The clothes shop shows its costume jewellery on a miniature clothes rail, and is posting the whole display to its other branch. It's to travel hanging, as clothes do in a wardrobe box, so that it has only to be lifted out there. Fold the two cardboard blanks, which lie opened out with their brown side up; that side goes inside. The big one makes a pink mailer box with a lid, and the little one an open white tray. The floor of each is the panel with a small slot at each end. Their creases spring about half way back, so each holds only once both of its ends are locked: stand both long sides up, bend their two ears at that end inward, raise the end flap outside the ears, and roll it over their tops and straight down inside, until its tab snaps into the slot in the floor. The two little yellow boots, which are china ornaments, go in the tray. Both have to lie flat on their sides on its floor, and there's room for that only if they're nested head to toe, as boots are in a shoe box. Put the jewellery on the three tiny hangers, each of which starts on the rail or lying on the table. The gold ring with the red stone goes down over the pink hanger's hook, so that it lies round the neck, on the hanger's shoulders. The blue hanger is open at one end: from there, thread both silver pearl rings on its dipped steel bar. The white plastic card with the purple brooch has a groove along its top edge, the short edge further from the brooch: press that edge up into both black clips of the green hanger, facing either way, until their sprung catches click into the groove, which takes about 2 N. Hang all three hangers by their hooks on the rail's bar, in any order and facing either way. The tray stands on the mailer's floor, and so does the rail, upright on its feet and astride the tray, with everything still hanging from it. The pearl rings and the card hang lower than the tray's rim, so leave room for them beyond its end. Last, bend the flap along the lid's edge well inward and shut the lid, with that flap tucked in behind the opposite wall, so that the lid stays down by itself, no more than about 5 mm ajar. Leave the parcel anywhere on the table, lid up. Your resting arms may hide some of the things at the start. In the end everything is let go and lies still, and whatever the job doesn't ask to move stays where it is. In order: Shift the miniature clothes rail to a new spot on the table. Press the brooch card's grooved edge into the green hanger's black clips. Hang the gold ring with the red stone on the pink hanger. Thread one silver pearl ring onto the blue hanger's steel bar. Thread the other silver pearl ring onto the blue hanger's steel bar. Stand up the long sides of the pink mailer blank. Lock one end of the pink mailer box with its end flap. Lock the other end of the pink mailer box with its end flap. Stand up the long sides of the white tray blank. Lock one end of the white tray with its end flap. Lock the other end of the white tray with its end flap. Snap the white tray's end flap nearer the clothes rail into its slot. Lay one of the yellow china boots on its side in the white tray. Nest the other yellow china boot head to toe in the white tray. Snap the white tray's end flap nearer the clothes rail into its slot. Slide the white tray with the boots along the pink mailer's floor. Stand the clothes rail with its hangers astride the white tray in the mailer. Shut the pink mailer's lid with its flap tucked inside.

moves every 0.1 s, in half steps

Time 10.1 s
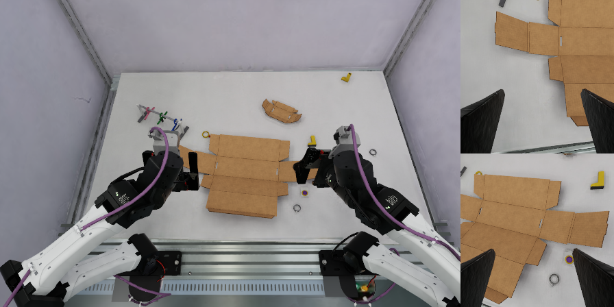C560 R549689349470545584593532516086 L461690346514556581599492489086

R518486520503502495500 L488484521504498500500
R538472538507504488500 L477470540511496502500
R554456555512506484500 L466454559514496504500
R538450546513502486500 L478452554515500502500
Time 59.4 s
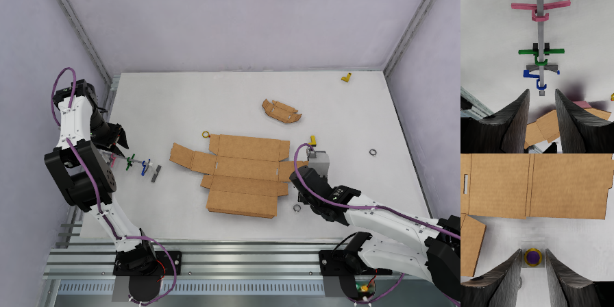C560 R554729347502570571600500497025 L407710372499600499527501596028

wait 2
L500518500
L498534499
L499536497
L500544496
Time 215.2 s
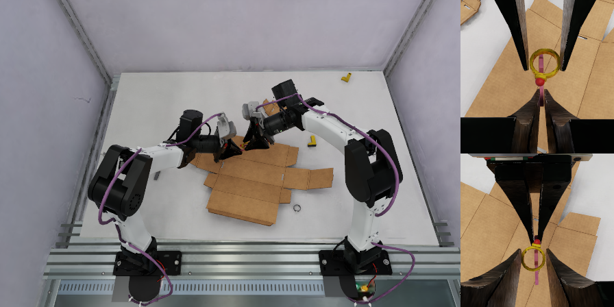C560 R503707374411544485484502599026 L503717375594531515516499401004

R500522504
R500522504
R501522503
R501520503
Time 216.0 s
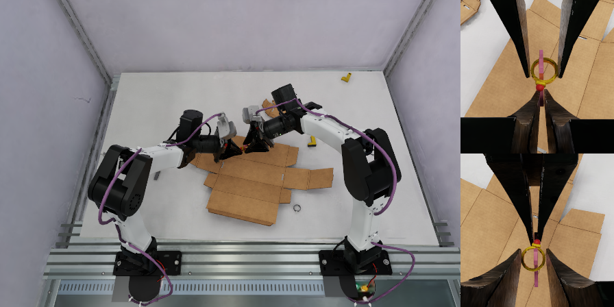C560 R503711374411544485484502599026 L503717375594531515516499401004

R501508503
R501508503
R502508501
R502508501
R502506501
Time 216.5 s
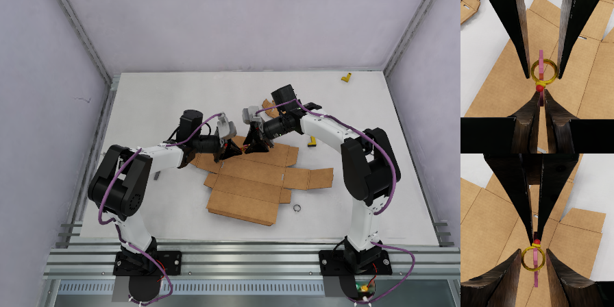C560 R503712374411544485484502599026 L503717375594532515516499401004

hold
hold
R501502503501500498514
R502502501501500498513
R502502501501500498512
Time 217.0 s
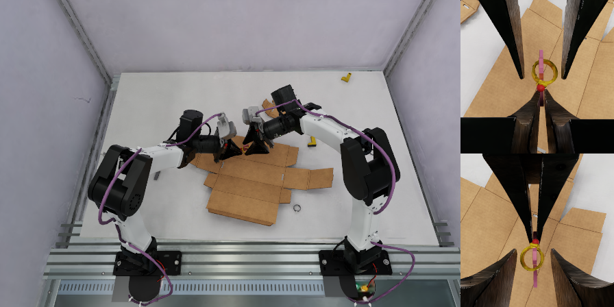C560 R503712374412544485484502599037 L503717375594532515516499401004

hold
hold
hold
hold
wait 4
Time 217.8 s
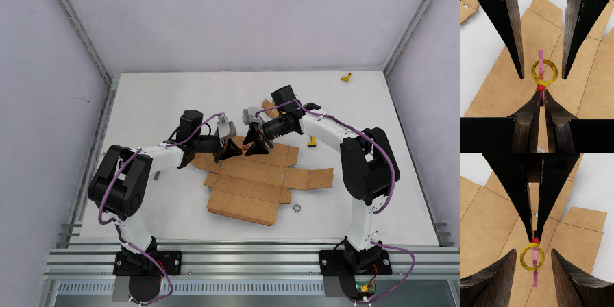C560 R503713374412544485484502599038 L503717375594532515516499401004

R499496502
R499496502
R499494502
R499494502
R499494502
R499494502
R499494502
R499494502
R499494502
R520480505
R542466508
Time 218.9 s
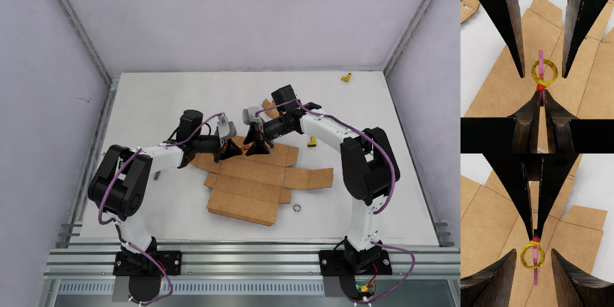C560 R504713374412545485484502599038 L503717375594532515516499401004

R561454510
R569446505
R546456492498496503500
R521466480497492505500
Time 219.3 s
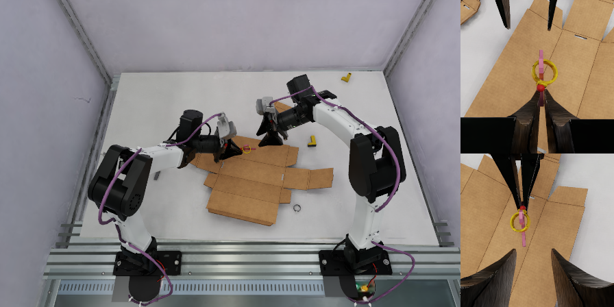C560 R515708380413548489488501599038 L503717375594531515516499401004

R500478472496492507500
R492482474498492508500
R492482479498494508500
R491480481499494509500
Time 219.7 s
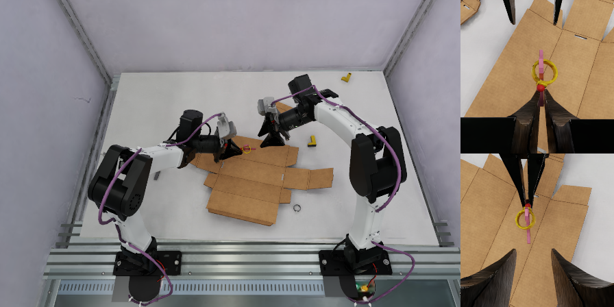C560 R515707378413547487486502599038 L503717375594531515516499401004

R491482483498494508500
R494488487499496506500
R496498491
R498504496
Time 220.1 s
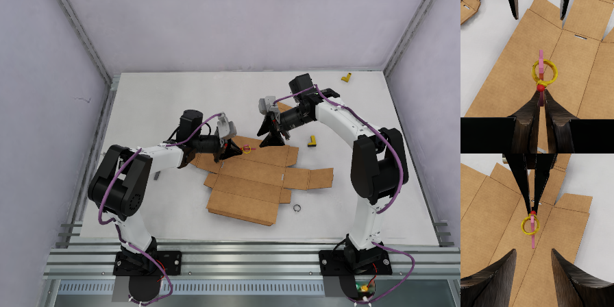C560 R515705377411544486485501599038 L503717375594531515516499401004

R499506497
R501506498
R501506498
R500506500
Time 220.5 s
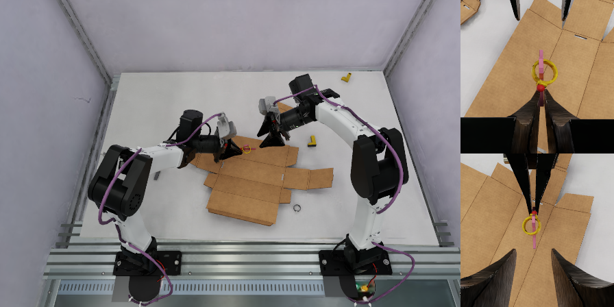C560 R515705377411544485484502599038 L503717375594531515516499401004

hold
hold
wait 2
L469472505500490500497
L441444510500482500497
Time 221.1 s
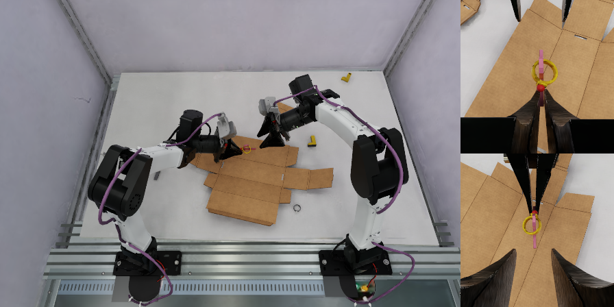C560 R515705377411544485484502599038 L503716375594531516517500401004

L415418511500476500497
L394404510499470502497
R460490493517490494510 L387420503494468503497
R421480489536478491510 L386442496487468506497
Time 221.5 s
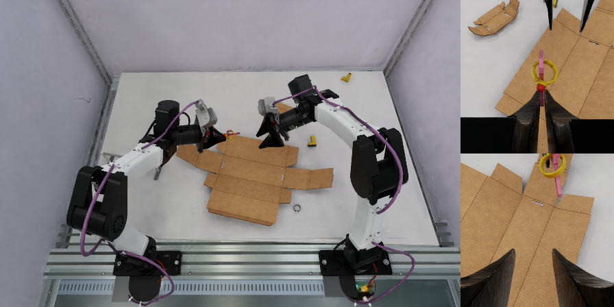C560 R512705375412545484482500598043 L488700379591528531531505405004

R386474485552470486517 L381464493484466504497
R374464494566466486511 L374474494485464505497
R378474507572470489517 L369486491488462505497
R384492513573474490511 L367496485488462505497
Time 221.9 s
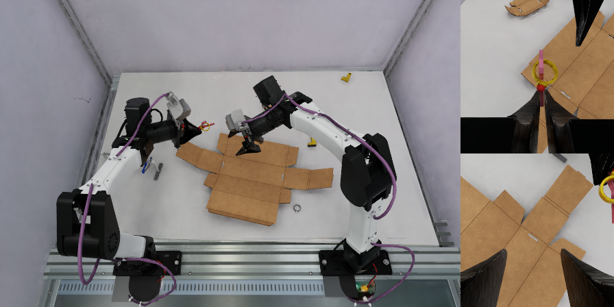C560 R494700369417552479464479591059 L472693381584529545546503411004

R381516514571476490517 L368512476486462504497
R377534512571476490511 L369526470485464503497
R372538513571476493512 L373538460484464500497
R372532513571478497506 L377540456485466498497
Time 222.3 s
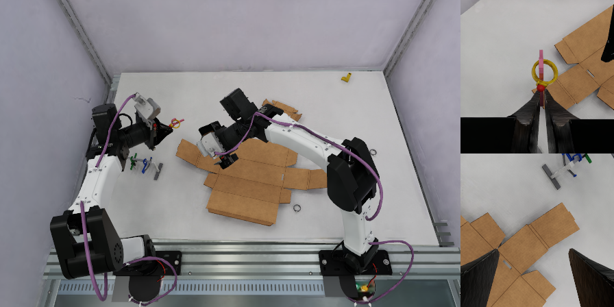C560 R473702363422560481447453571078 L447691381569531565568504426004

R370524512573478501508 L382538452488468497497
R368518511573480506505 L386534450489468498497
R369520507572482507500 L390538447490468497497
R366522503570482511500 L393544442489468496497
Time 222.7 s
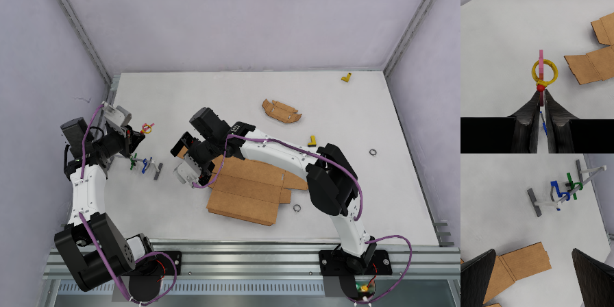C560 R454706357424563487439435545084 L426693377553533578582504443004

R371528503567484512500 L396552439490468494497
R372528504565484515500 L401558440491470492497
R408546518550492513500 L405558437492470493497
R442562528536500510500 L407556437493468492497
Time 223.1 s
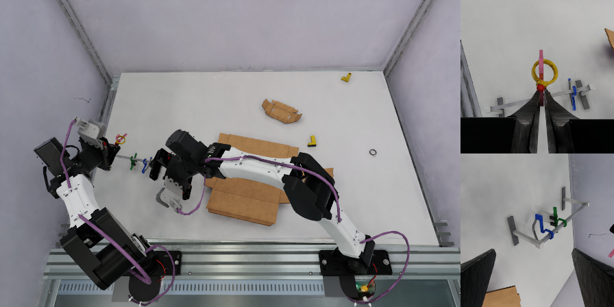C560 R439711352422562492438425523084 L408697371537534586591504460004

R471546538524506507500 L409554438495468493497
R487534541516508505500 L414558438494466490497
R493522535512508503500 L444572453496478491497
R495520532509508501500 L472584469498490492497
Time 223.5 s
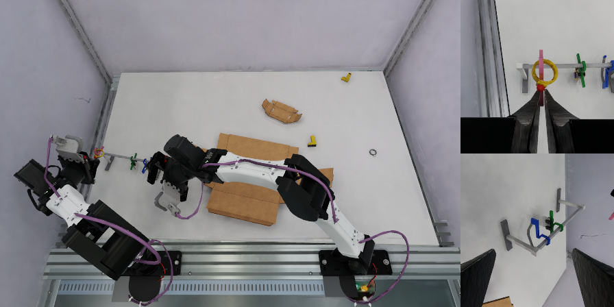C560 R435714352420560495441421516084 L391705362517536592598502481004

R499524530508508498500 L499596486500500493497
R500526528506508497500 L507598492502504497497
R501524526505508499500 L507596495
R501518522504506498500 L505592496506504501497
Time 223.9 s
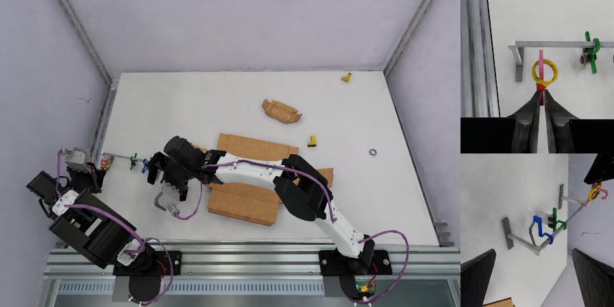C560 R435717354420560498440421516084 L391720361518538591598498481004

R503506515 L505562496506504501497
R501498510 L505532496506504501497
R500494504 L505506496507504504497
R498494499 L507502495506504501497
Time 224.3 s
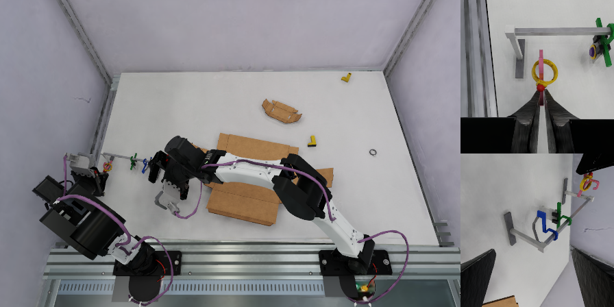C560 R435718356421561500440422516084 L390725361518537591598500481004

R497494498 L512506491
R497494498 L515508490
R497494498 L515510490
R497494498 L514508492
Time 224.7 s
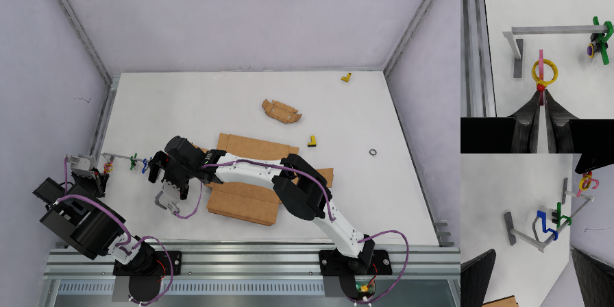C560 R435718356421561500440422516084 L391725361519535592598501480004

R497494498 L509504496
R497494498 L504502498
R497494498
R499496497
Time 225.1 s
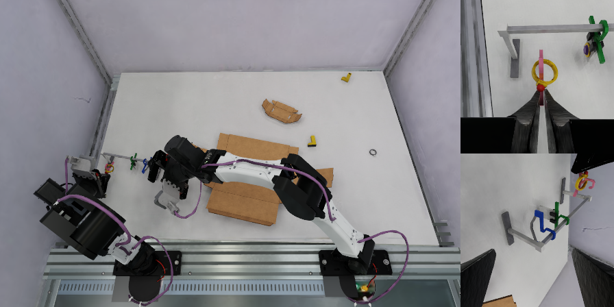C560 R435717356420560501440421516084 L392725360520535592598500479004

hold
R500502496
R500502496
R502502497
R500502496
R502502497
R502502497
R502502497
R500502496
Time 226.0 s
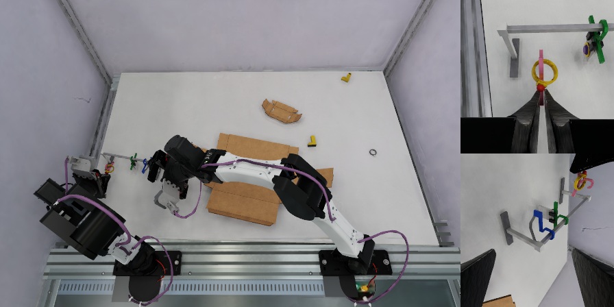C560 R435717356420560501440421516084 L392725360520535592598499479004

R502502497 L500500507
L501502514
L502502520
L501502526
L500504523
